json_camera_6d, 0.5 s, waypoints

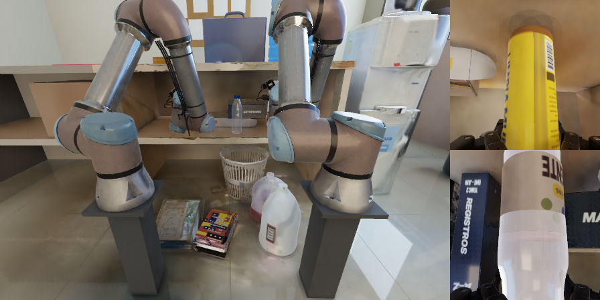R 295 -304 1128, 20 -19 96, -98 -6 19, 68. L -232 -251 1144, -14 -7 99, -99 7 -14, 58. Camera 333, -1 -92 -38
{"right": {"position": [0.295, -0.304, 1.128], "rotation": [-0.024, 0.981, 0.195, -0.980, -0.061, 0.189], "gripper": 0.068}, "left": {"position": [-0.232, -0.251, 1.144], "rotation": [0.059, 0.995, 0.076, -0.988, 0.069, -0.135], "gripper": 0.058}}

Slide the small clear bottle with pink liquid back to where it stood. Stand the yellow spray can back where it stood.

{"right": {"position": [0.280, -0.290, 1.096], "rotation": [-0.024, 0.980, 0.198, -0.980, -0.062, 0.187], "gripper": 0.027}, "left": {"position": [-0.202, -0.240, 1.116], "rotation": [0.063, 0.994, 0.085, -0.989, 0.073, -0.130], "gripper": 0.019}}
